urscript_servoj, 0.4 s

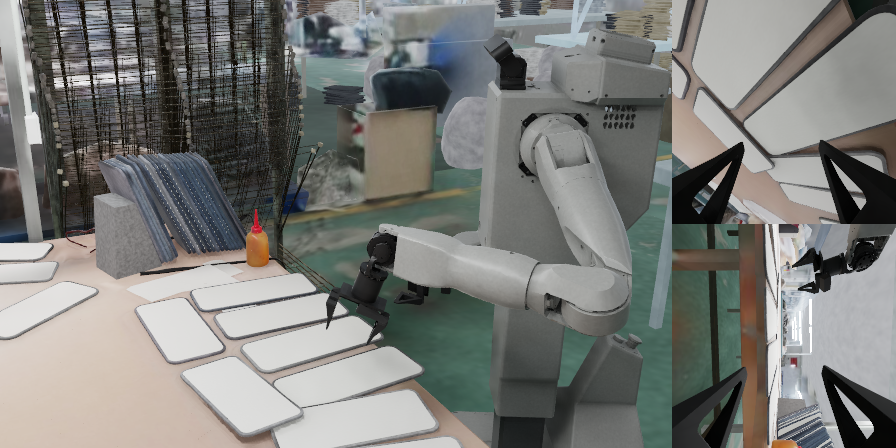R joints 20 -31 35 121 79 9 -4, 351 49 49, 62 79 1, 0 0 100, 89. L joints -11 69 2 -121 -29 22 75, 470 419 106, 34 4 -94, -93 12 -33, 89. Torso joints -379. Base. Head 0 38. Camera 415 1900 895, 5 -94 -34, -100 -6 0
servoj([0.3410, -0.5392, 0.6049, 2.1065, 1.3752, 0.1497, -0.0706]) # right
rq_move(3) # right
servoj([-0.1895, 1.1992, 0.0367, -2.1043, -0.5064, 0.3758, 1.3084]) # left
rq_move(2) # left
set_torso([-0.379])
set_base([0.000, 0.000, 0.0000])
set_head([0.0000, 0.6583])

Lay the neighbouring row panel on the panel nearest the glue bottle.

set_base([0.015, 0.014, -0.0363])
